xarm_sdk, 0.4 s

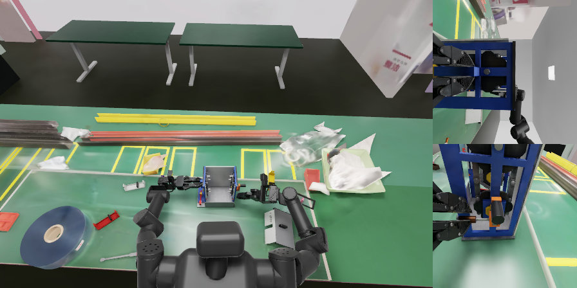R 477 -134 113, 23 70 -67, 3 -70 -72, 14. L 524 113 192, 5 -100 5, -100 -5 0, 18. Camera -105 0 1324, 64 2 -77, 4 -100 1
right.set_servo_cartesian([476.9, -134.0, 113.4, -133.2, -10.6, -8.3])
right.set_gripper_position(109)
left.set_servo_cartesian([523.7, 113.3, 192.5, 1.9, -87.2, 90.8])
left.set_gripper_position(142)

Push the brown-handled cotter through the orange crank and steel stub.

right.set_servo_cartesian([489.3, -132.9, 113.4, -133.1, -10.7, -8.3])
right.set_gripper_position(0)
left.set_servo_cartesian([519.3, 112.7, 182.7, 32.9, -87.9, 59.4])
left.set_gripper_position(25)
